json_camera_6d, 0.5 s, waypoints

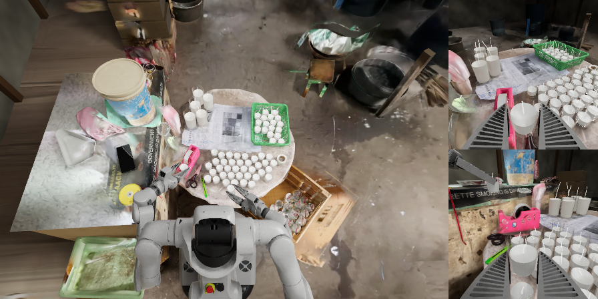R 40 236 1391, -72 -41 56, 66 -66 36, 47. L -231 100 1329, 44 -41 80, 86 46 -24, 51. Camera 1453, 1 -47 -88
{"right": {"position": [0.040, 0.236, 1.391], "rotation": [-0.225, -0.630, -0.743, 0.657, -0.661, 0.362], "gripper": 0.047}, "left": {"position": [-0.231, 0.100, 1.329], "rotation": [0.269, -0.790, -0.551, 0.857, 0.458, -0.239], "gripper": 0.051}}

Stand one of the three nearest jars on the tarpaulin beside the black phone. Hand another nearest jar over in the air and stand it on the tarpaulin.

{"right": {"position": [-0.025, 0.202, 1.403], "rotation": [-0.221, -0.630, -0.744, 0.660, -0.659, 0.361], "gripper": 0.039}, "left": {"position": [-0.360, 0.013, 1.316], "rotation": [0.220, -0.810, -0.544, 0.912, 0.368, -0.180], "gripper": 0.041}}
